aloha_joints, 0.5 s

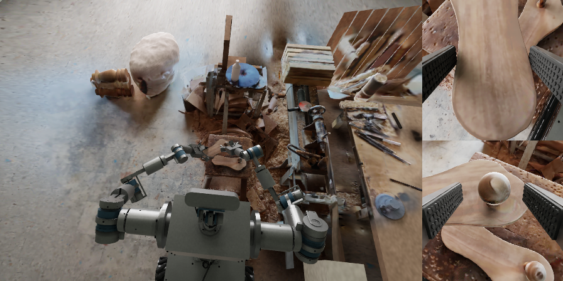R joints 140 -86 -130 -59 28 59 6, 642 -61 151, 58 29 -76, 45 -90 0, 69. L joints -116 -82 148 -77 -31 45 7, 582 46 119, 36 -53 -77, -83 -55 -1, 80. Camera -127 -4 1559, 49 3 -87, 10 -99 2
[-2.028, -1.427, 2.582, -1.339, -0.534, 0.794, 0.123, 0.85, 2.443, -1.506, -2.267, -1.034, 0.493, 1.025, 0.104, 0.73]

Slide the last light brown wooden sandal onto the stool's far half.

[-2.013, -1.437, 2.567, -1.344, -0.526, 0.800, 0.130, 0.41, 2.443, -1.506, -2.267, -1.034, 0.493, 1.025, 0.104, 0.31]
